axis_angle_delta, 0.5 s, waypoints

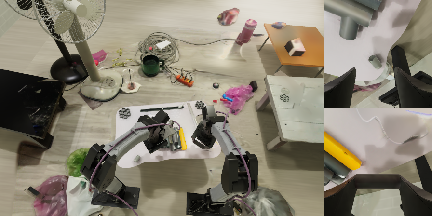R 279 -168 84, 16 0 -99, -48 -87 -8, 63. L 225 96 106, 10 -9 -99, -81 -58 -3, 59. Camera -110 21 985, 55 3 -84, 9 -100 2

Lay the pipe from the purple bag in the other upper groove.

right position: 3.2 11.0 4.3; rotation: 0.06 -0.07 -1.00 36.0; gripper: 2.1
left position: -4.4 5.0 -2.0; rotation: 0.12 -0.13 -0.98 52.5; gripper: 5.9
